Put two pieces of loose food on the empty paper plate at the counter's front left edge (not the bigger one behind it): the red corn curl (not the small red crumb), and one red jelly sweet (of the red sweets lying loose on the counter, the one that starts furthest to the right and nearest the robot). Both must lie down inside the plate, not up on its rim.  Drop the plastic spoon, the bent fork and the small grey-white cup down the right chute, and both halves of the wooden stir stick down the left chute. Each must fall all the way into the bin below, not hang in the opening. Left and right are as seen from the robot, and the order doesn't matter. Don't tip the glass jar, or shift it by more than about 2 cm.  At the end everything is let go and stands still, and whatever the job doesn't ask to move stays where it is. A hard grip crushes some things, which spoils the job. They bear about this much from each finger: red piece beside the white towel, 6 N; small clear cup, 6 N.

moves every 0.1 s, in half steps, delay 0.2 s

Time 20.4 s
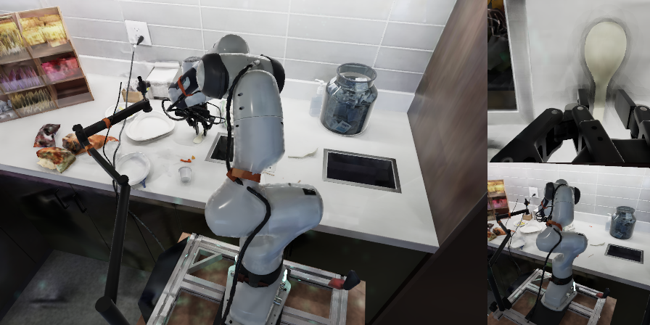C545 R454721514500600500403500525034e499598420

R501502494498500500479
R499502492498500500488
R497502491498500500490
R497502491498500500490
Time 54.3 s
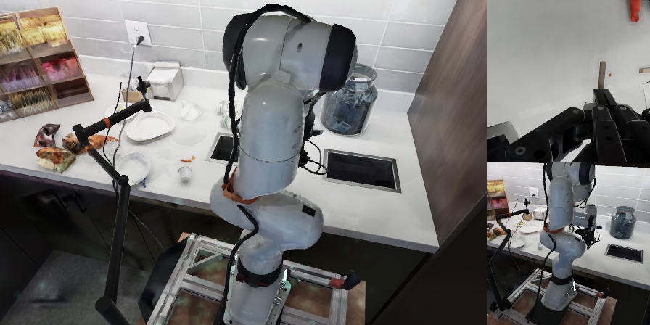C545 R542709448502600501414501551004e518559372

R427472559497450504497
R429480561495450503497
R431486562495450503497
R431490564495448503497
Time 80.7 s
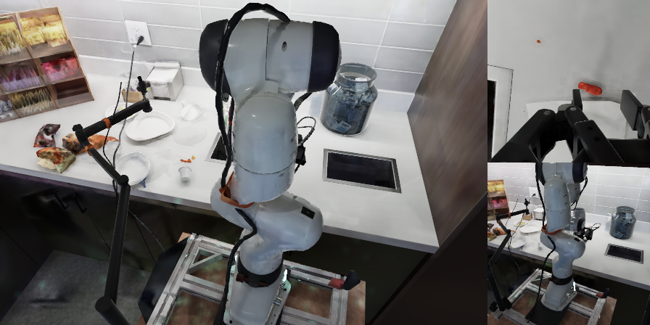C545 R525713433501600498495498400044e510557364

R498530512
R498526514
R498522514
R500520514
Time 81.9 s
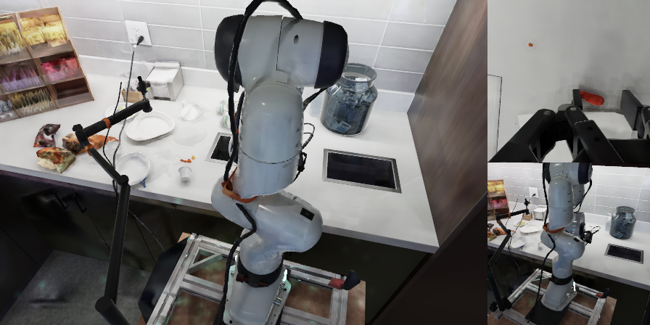C545 R525719432501600498494498400044e515559372

R504510515
R504510515
R504510515
R502510514
R502510512
R502510511
R501510508
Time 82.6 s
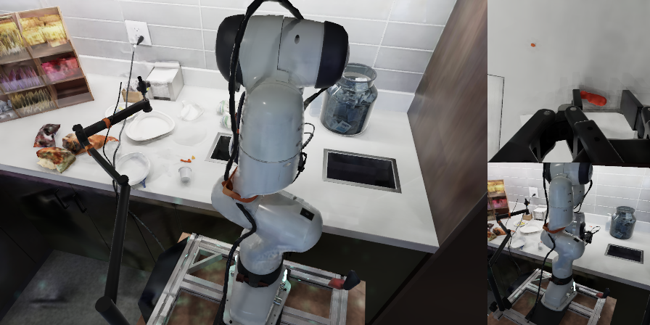C545 R525720433501600498494498400044e516559373

R500508510
R501506508
R501506508
R501506508
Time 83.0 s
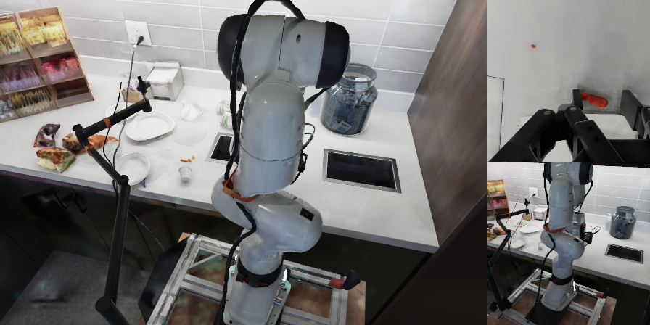C545 R525720433501600499494499400044e517560373

R501506508
R501506508
R501506508
R501506508
R499506506
R497504504
R497502504
hold
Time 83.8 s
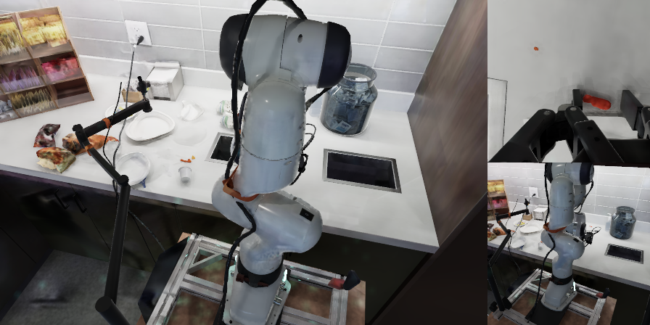C545 R525721433500600500493500400044e517560374

hold
hold
hold
hold
hold
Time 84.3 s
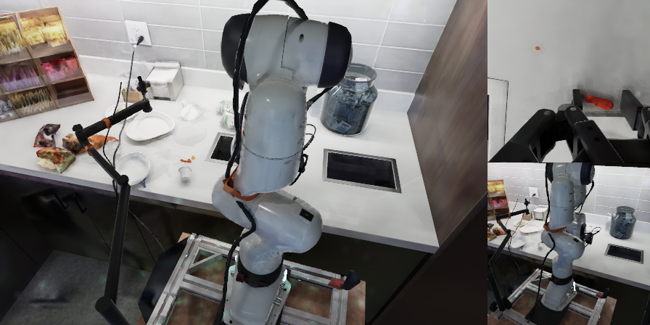C545 R525721434500600500493500400044e518560375

hold
hold
hold
R500500498500500500460
R500500498500500500460
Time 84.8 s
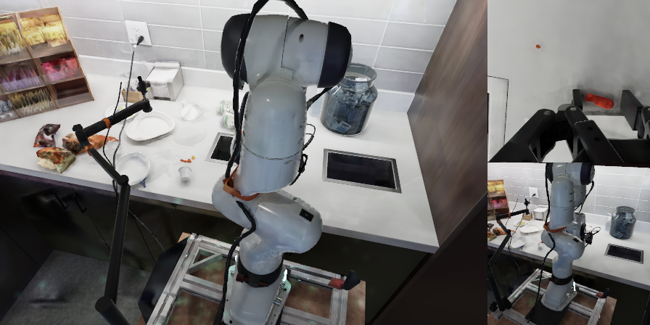C545 R525721434500600500493500400044e518560375

R500500498500500500460
R500502498500500500468
R499496496500500500474e502500502
R501496496500500500473
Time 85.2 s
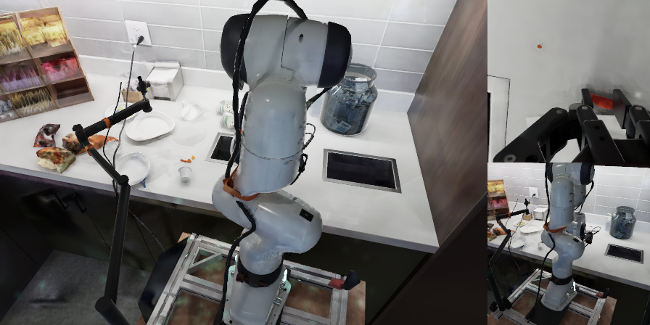C545 R525721434500600500494500400027e518560375

R501496496500500500474e502500502
R503498494e500500502
R503498494e500500502
R503498494
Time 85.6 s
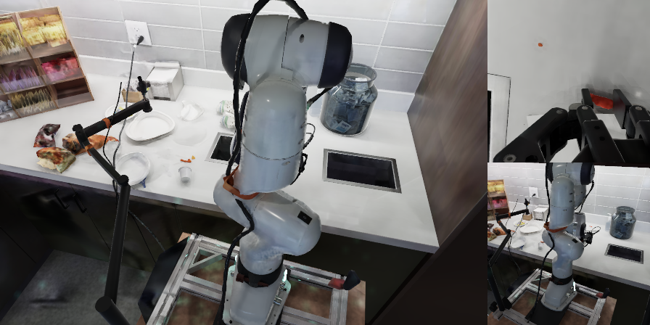C545 R525721434500600500494500400027e518560375

R501498494
R501498494
R501498494
R501498494
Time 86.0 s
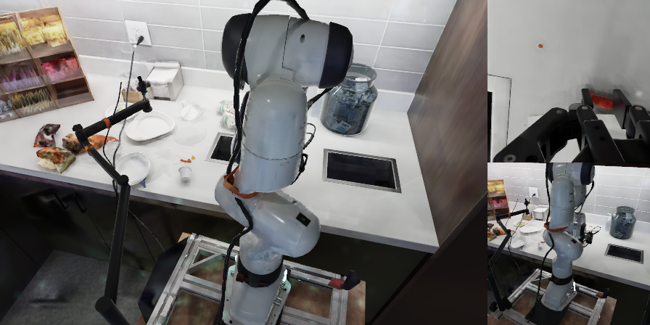C545 R525720434500600501493501400027e518560374

R501498494
R497474493494500489490
R495448493491500480490
R472434497491508478490
R450426506497514479490
R429434511502520486490
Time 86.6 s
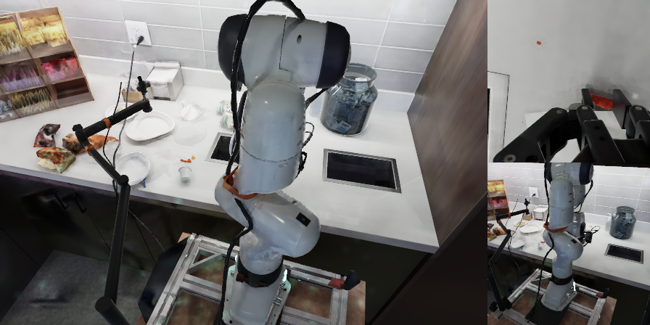C545 R524720434501600499494499400027e517560373

R415444510505524493490
R409456509508528499490
R405466509510530502490
R403472508509530506490
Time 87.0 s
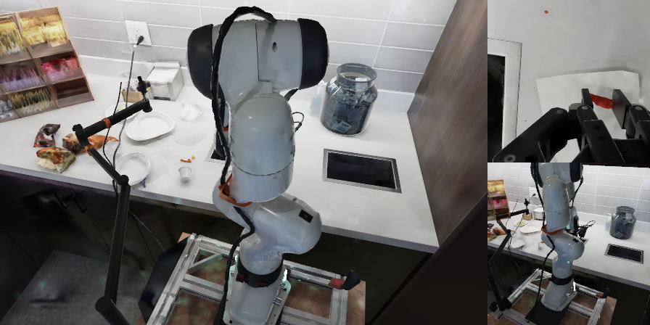C545 R516711436508600499489500401027e506557364

R402476506509530508490
R399476510509532510490
R396476513511532510490
R394474517511530510490
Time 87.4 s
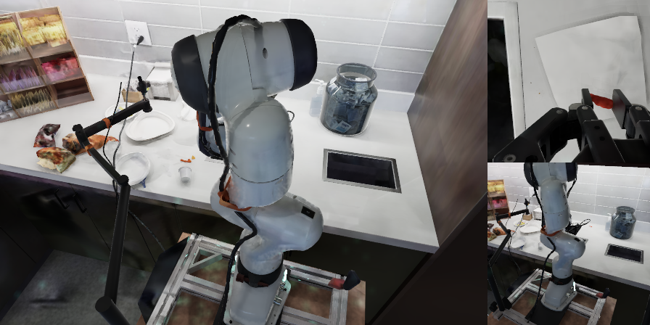C545 R503708438506600503477505403027e501557359

R393474519511530510490
R391474520512530512490
R391476522512530514490
R391476520512530514490
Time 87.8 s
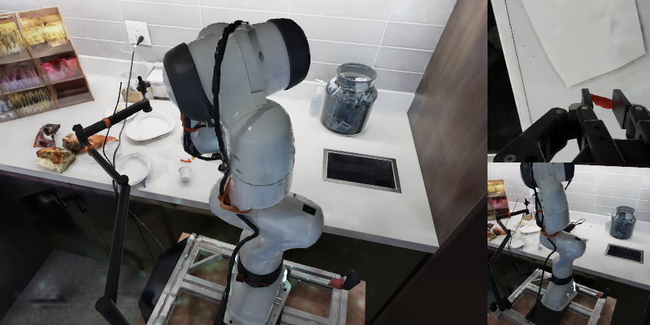C545 R487705440503600508463508407027e498557356

R389478520512530516490
R388480518509526518490
R384484517509522520490
R382488515507516521490
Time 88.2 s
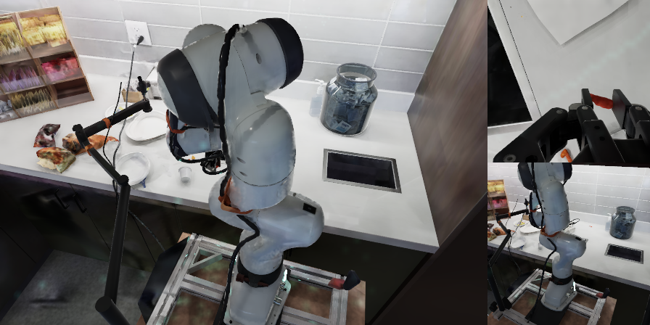C545 R474702443499599514452512413027e496558355

R380494513506514523490
R379498510506508525490
R377500508506504527490
R377504508506498527490
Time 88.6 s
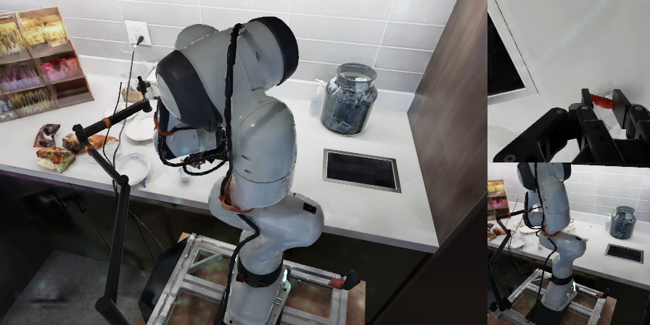C545 R459699445493598520447513416027e496558356

R377506506504492527490
R378508504505488529490
R380510504505486529490
R380512504505484529490
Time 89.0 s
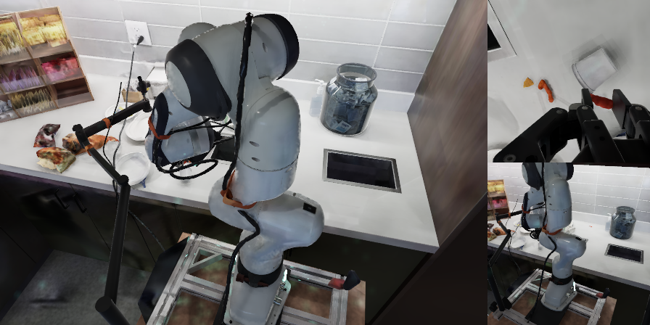C545 R446699446485596524448513416027e497558362

R380516500503484529490
R381518498504484527490
R382518501506484525490
R415518502503490517490
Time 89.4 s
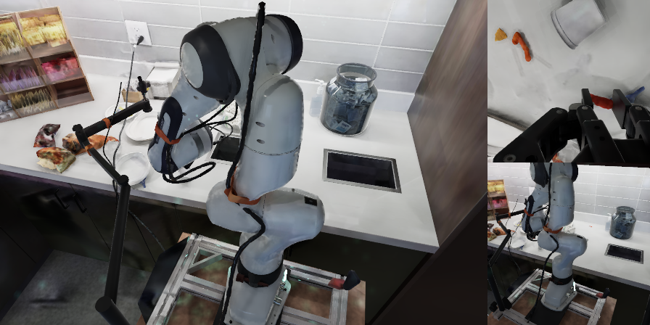C545 R429699447469591527456512411027e500561376

R422518503506488515490
R432518507506488513490
R434518507508488513490
R450518506505492509490
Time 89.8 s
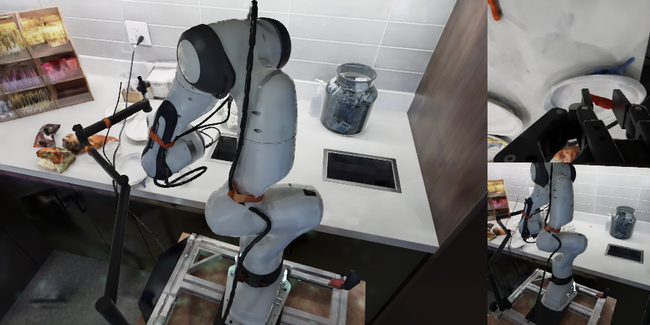C545 R417700446459587528460511409027e497564383

R454520507505492507490
R460518508503494507490
R462516508503494505490
R466516507503496505490
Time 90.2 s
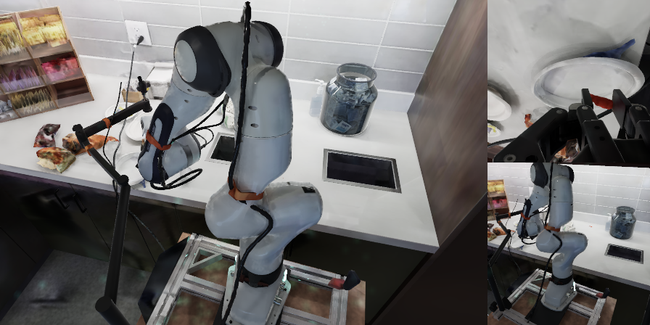C545 R409700446452583529465512407027e495567388

R469516505503496505490
R471516503503498505490
R473518504503498505490
R473518504
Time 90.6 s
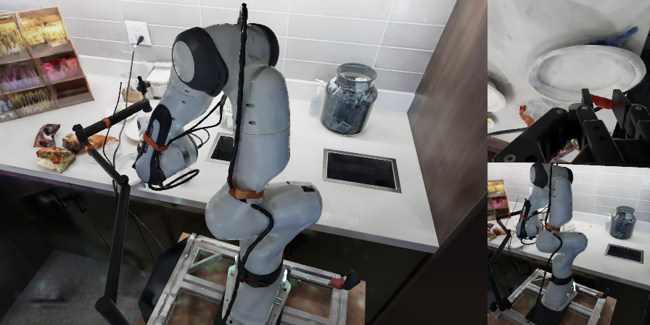C545 R405700447450581529467513406027e493569390

R479518505
R485516506
R489514506
R493514505
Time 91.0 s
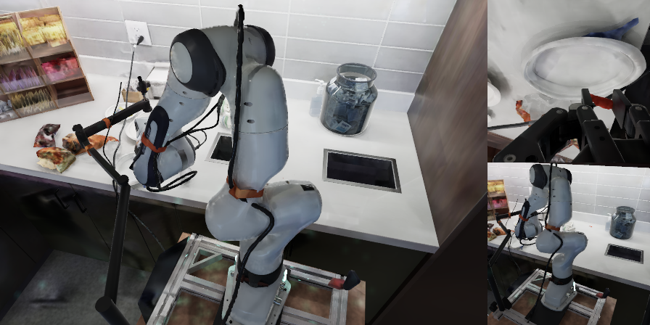C545 R402700447447580530468514406027e492570392

R495516505
R495516503
R495516503
R493514503
R493514503
R493514503
R495516503
R495516503
R494514501
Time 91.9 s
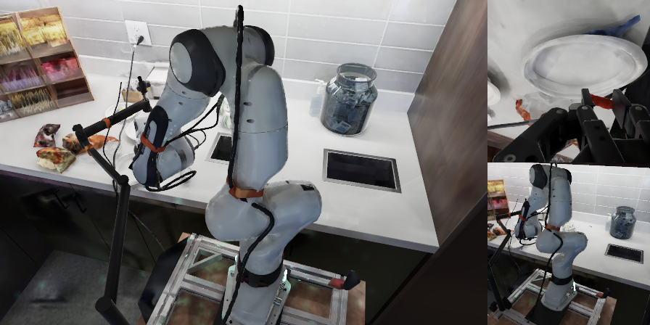C545 R402700447447580530468514406027e491570392

R495510503
R495510503
R497508504
R498510502
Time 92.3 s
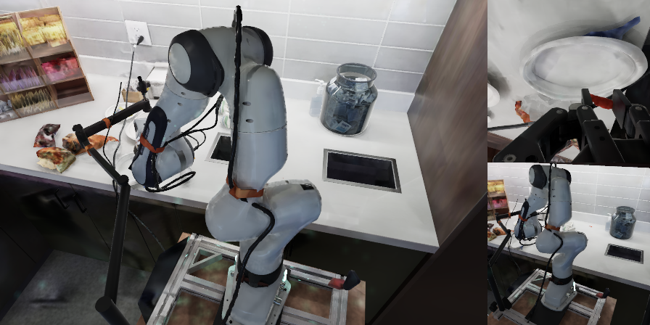C545 R401701447448580530468514406027e491571392

R498510502
R498510502
R498508502
R498508502
R496508501
R496506501
R498506502
R498506502
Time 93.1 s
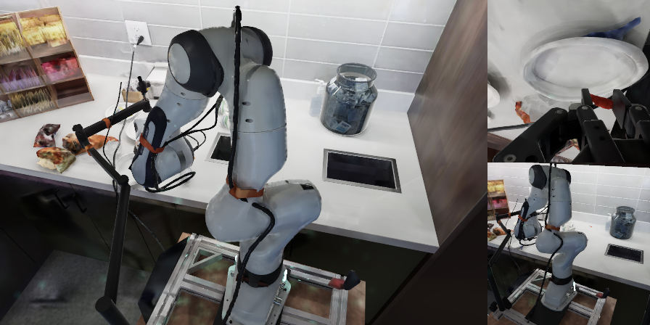C545 R401701447448580530468514406027e490571392

R498506502
R498506502
R498506502
R498506502
R498504502
R498504502
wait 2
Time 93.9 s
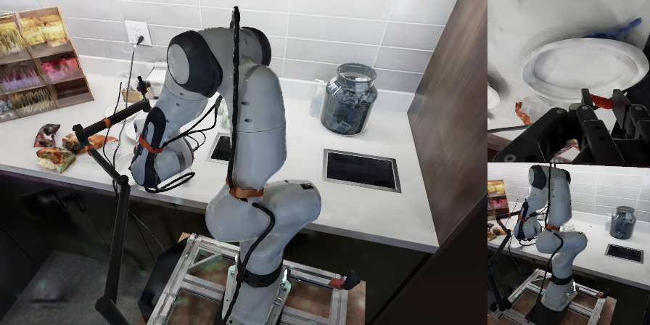C545 R401702447448580530468514406027e490572393

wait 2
R494516511500498502490
R490534523499498504490
R490534521
R488542522
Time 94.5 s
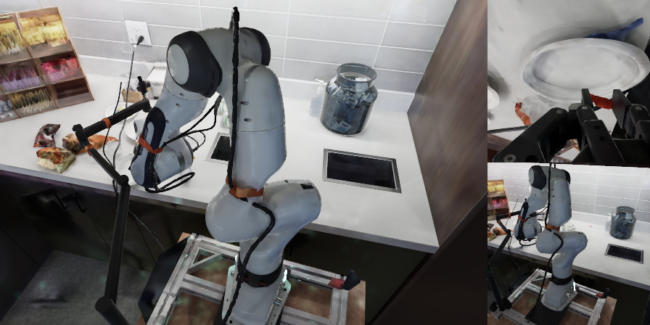C545 R401703448448580530468514406027e489572394

R487542520499496504490
R487538520
R488528514
R488524512
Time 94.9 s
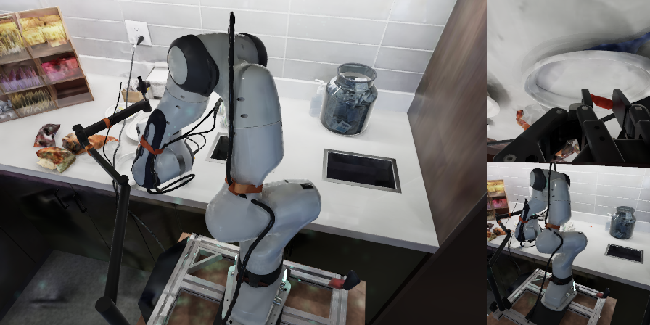C545 R400709451447579529468513406027e488577400

R489520508
R491518507
R491516505
R491516505
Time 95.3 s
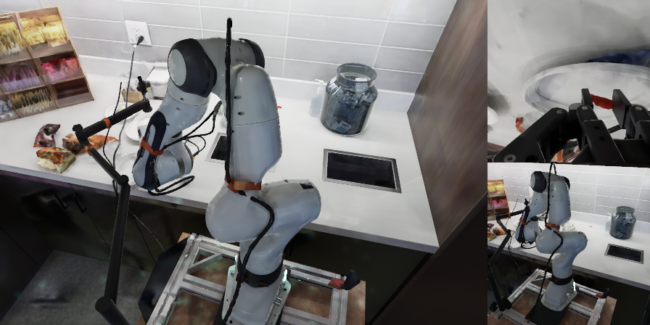C545 R399713453446579529468513406027e487581404

R491516505
R493512503
R493508503
R496502501
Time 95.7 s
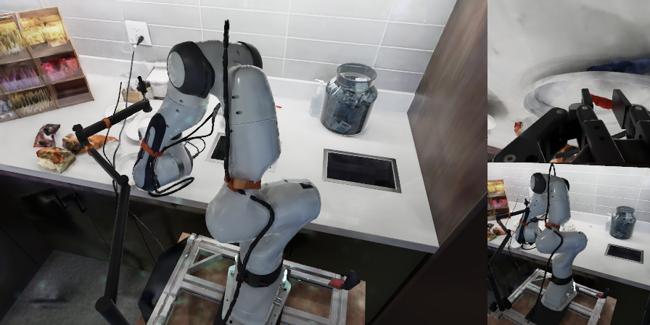C545 R399715454446579529468513406027e486583405

R496498501
R496496499
R496496499
R496496497
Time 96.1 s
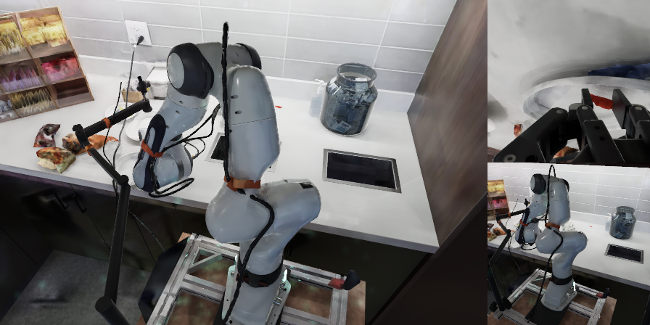C545 R398717454446579529468513406027e485584406

R496496497
R496498497
R498498498
hold
R498496500
R498496500
R498496500
R498496498500498502514
R498496498500498502514
R498496498500498502514
R498496498500498502507
R498498498
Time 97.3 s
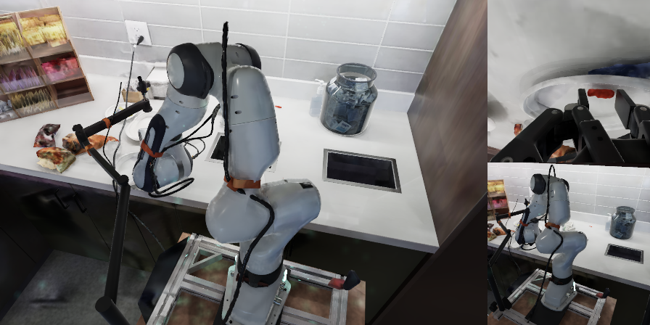C545 R398717454446579529468513406034e485584406

hold
hold
hold
hold
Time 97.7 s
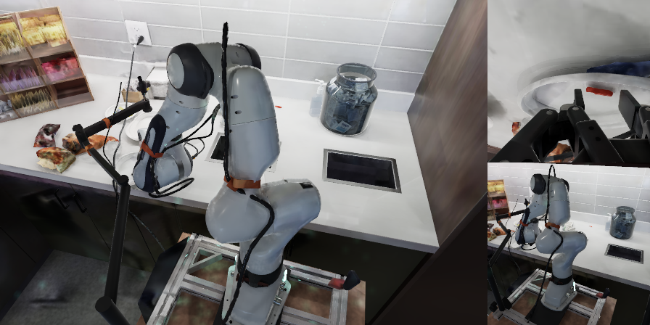C545 R398716454445579529469513406041e485584406

hold
hold
hold
R498498498
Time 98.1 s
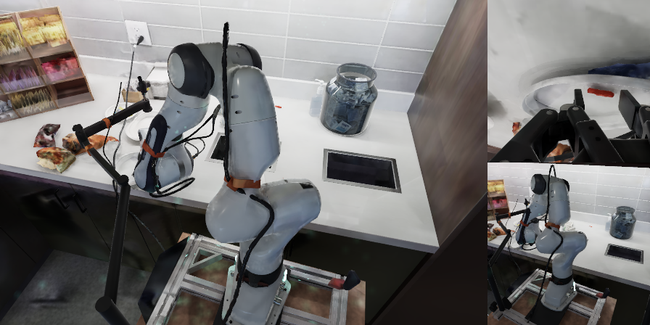C545 R398716454445579529470513406041e486585407

R507474485500500502500
R516452474499500504500
R538434468502500500500
R560424467505498497500
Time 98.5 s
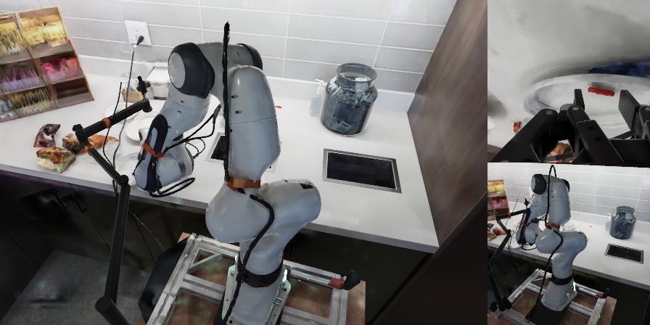C545 R398716454445578529469513406041e486585407

R584434481508494487500
R600446496511492480500
R610468510513490472500
R610486520514488466500
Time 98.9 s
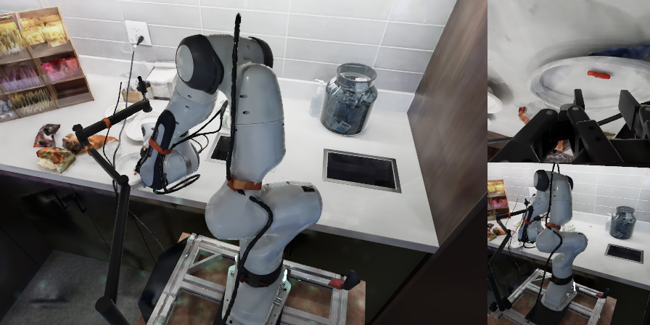C545 R403708453443576530470515406041e492579403

R609496528514484462500
R606502532515482460500
R604502535513476458500
R600502535509472455500
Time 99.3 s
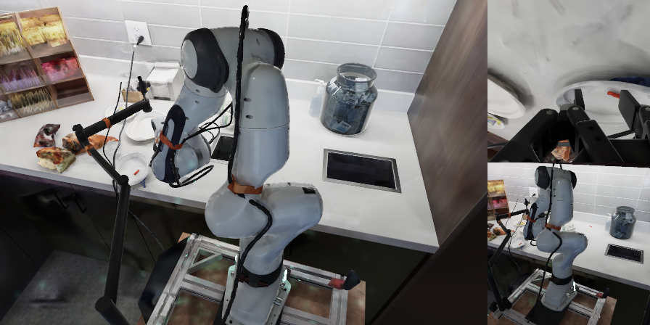C545 R415706457450580533475523406041e496573398

R590500531506466452500
R582498534502462452500
R570494532497458455500
R562494531495456459500
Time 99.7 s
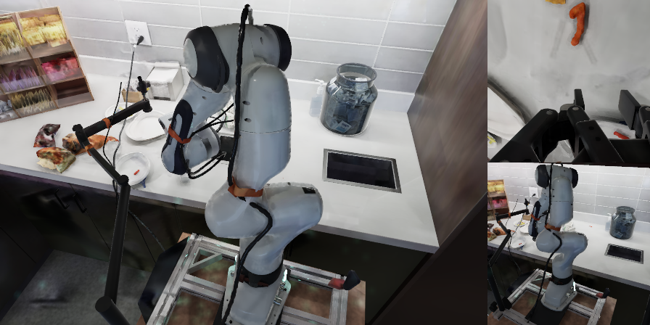C545 R430709463463588531494531405041e499570395

R552494527490456462500
R545496522488454464500
R526494512490466474500
R519496509489466478500
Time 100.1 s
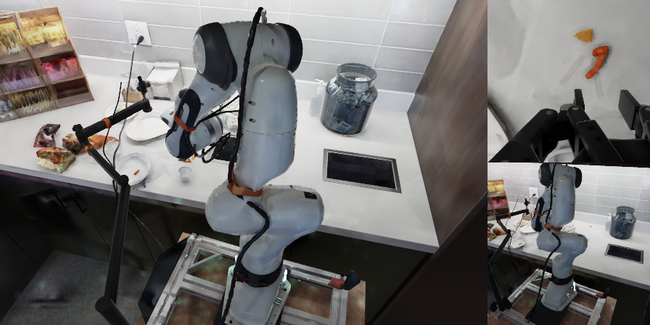C545 R438709468474594524515528405041e503569394

R515502505487468480500
R515504505485468481500
R510502504488476486500
R507502505488476488500
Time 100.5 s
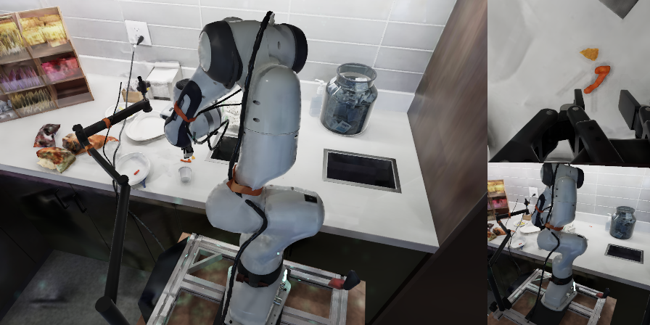C545 R443709470484598515535520409041e506569394

R510504504488476488500
R512502504486472488500
R512502504486474488500
R506500503489480492500
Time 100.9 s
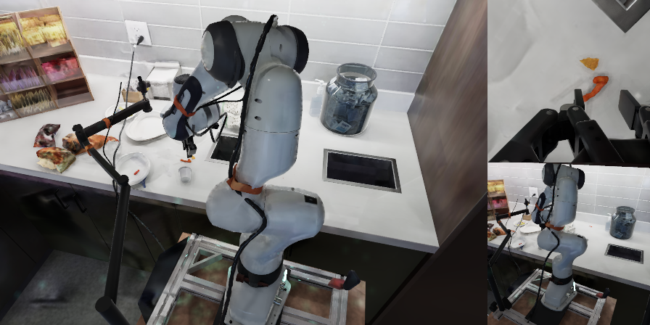C545 R445710471488599511544515411041e507570396

R500500500491486494500
R497498495494490497500
R495498493494494497500
R495496491494494497500
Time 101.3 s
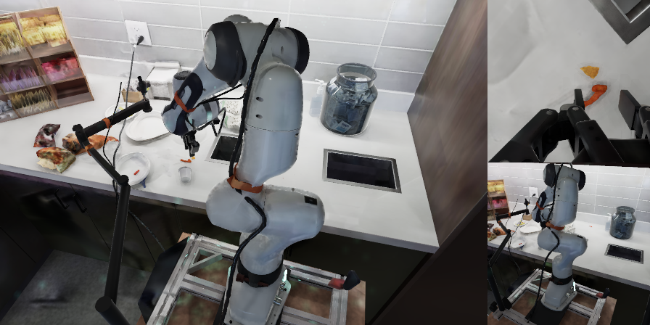C545 R447710473492599506552509415041e507571398

R497496491494494497500
R497496491494494497500
R497496491496494497500
R497496493496494497500
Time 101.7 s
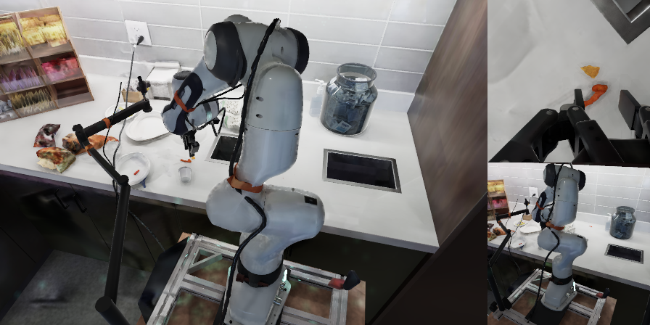C545 R447710473492600505552509415041e507572398

R497496493496494497500
R497496491496496497500
R497496491496496499500
R497496491496496499500
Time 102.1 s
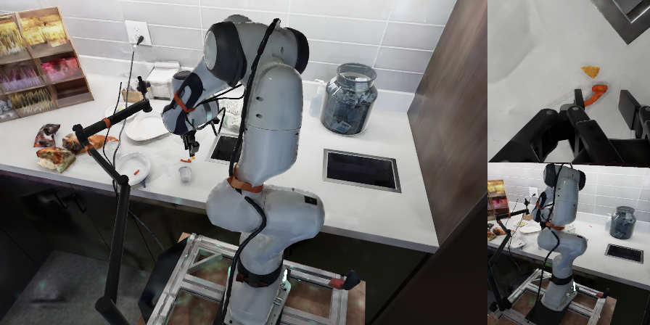C545 R447710473492600506553509416041e507572398

R495510491493496495500
R496524489491496492500
R494534489491498490500
R491536490491500490500
R491534492492500489500
R493522495493500491500
R494516497495500491500
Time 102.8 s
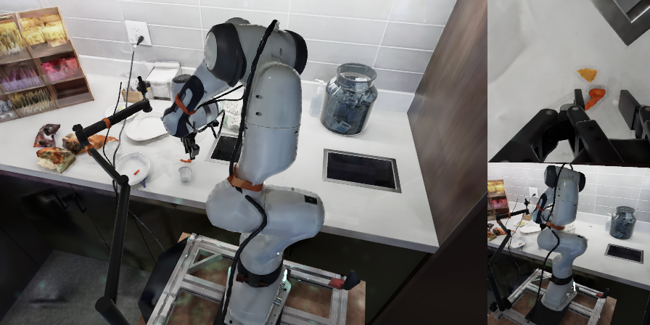C545 R447714472494600503554506416041e507574401

R498514498495502491500
R500510498495502491500
R498510498495500491500
R498510498495500493500
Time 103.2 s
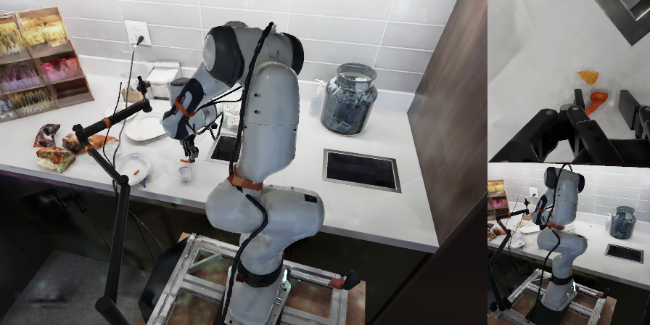C545 R447718472496600502554503416041e506576404

R497510495497500493500
R499510496497500493500
R499506496497500495500
R497502495
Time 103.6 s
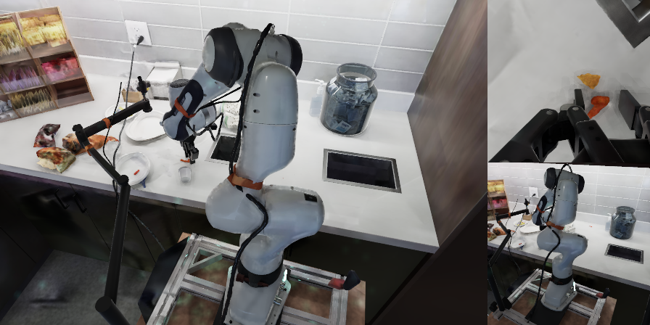C545 R447720472497600501554502416041e506577405

R496498497
R496496497
R497496495
R497498495
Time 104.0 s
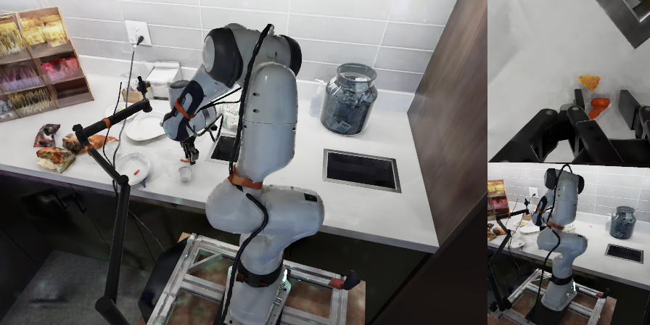C545 R447721472498600500554502416041e506578405

R497498495
R497498495
R497498495
R499498496
R499498496
R499498496
R501498496
R501498496
R501498496
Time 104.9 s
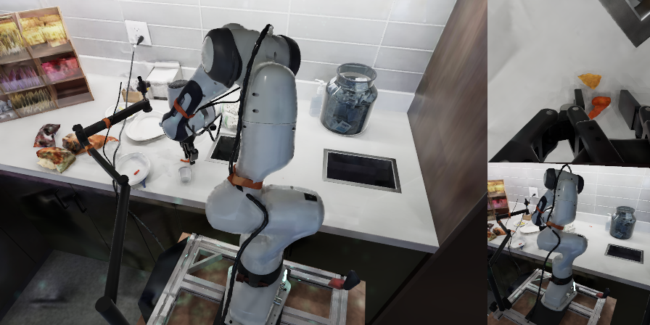C545 R446721472499600500555501416041e505578405

R498496498
R498496498
hold
hold
